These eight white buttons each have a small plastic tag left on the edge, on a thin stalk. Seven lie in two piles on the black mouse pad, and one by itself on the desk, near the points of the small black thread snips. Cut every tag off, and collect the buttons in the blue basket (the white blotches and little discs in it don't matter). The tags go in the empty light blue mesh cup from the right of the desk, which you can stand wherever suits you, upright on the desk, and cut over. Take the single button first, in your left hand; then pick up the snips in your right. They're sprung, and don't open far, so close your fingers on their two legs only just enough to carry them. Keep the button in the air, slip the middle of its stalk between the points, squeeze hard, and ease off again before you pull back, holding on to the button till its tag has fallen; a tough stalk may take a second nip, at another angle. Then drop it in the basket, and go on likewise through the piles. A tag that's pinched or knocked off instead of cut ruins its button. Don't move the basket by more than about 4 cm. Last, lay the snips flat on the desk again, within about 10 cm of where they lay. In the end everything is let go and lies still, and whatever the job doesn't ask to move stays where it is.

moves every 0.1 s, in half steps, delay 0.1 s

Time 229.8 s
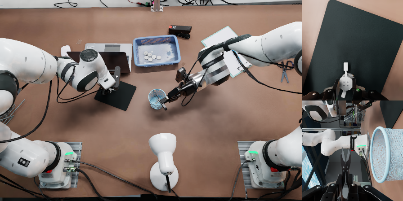C571 R507719320413501450501600500017e622619322 L433753352499600499499499400027e393597292

L614420488500466496490
L620422486500464496490
L620426486500464496490
L610434488498466496490
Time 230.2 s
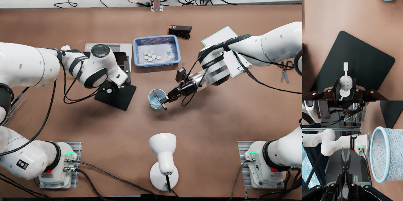C571 R507719320413501450501600500017e622619322 L448742351498600500516501401027e394595286

L602442490498470496490
L586452492498474496490
L582454492496474494490
L584454492496474494490
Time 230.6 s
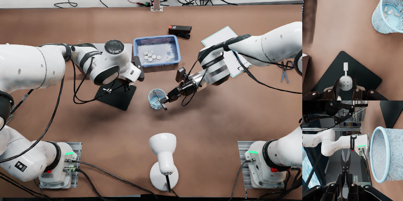C571 R507719320413501450501600500017e622619322 L462733349498600501530502405027e396595284

L582458492496476496490
L588458490496474496490
L594460488496474496490
L588468490494476496490
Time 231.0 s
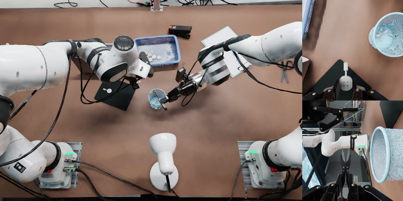C571 R507719320413501450501600500017e622619322 L472725348498600502542502409027e397595283

L580478487494478496490
L572490483494478496490
L562500479494484496490
L554506475494490496490
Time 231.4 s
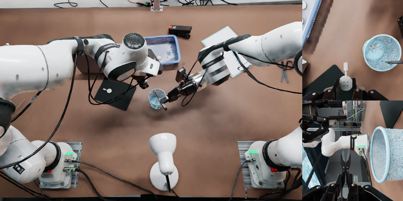C571 R507719320413501450501600500017e622619322 L482720345499600502551503414027e399595282

L549508473494496496490
L543510471494498496490
L534510479494498498490
L532510479494498498490
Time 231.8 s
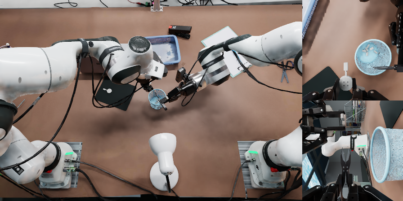C571 R507719320413501450501600500017e622619322 L486719341499600502553502415027e400595282

L532510481494498498490
L532510481494498496490
L530510485496498496490
L528510487
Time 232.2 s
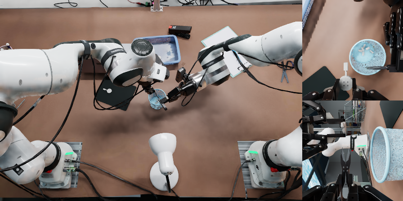C571 R507719320413501450501600500017e622619322 L488719338499600502553502416027e401595281

L528510485
L528510485
L528510483
L526510486
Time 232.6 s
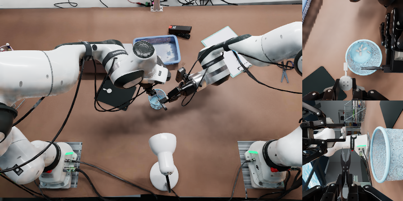C571 R507719320413501450501600500017e622619322 L489719336499600501554502416027e401595281

L522510490
L520510496
L518510498
L518510498
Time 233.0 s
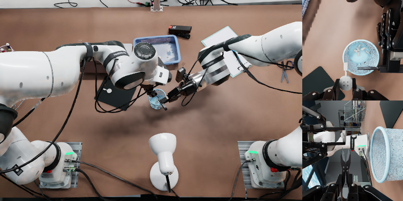C571 R507719320413501450501600500017e622619322 L490719335499600501554502416027e401596281

L518510498
L518510498
L518508500
L514504502
L508502504
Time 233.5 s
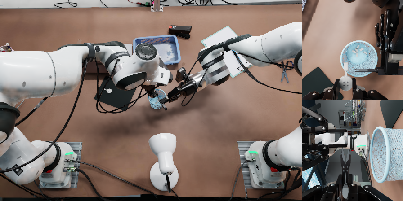C571 R507719320413501450501600500017e622619322 L491720334499600500554501416027e402596281

L504500504
hold
hold
hold
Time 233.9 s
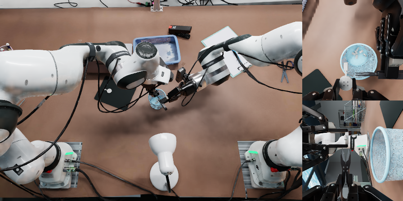C571 R507719320413501450501600500017e622619322 L493721335500600500555500416027e403597282

L498498498
L498498498
L496498498
L496498500
L496498500
L496498500
L498498496
L500498492
L502498488
L504498484
L504498484
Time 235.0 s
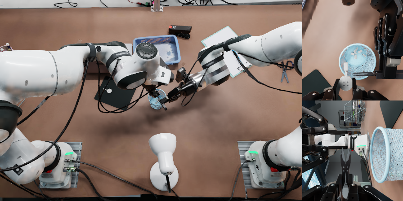C571 R507719320413501450501600500017e622619322 L493721334501600500554499416027e403597282

L504498484
L504498484
L504498482
L504498482
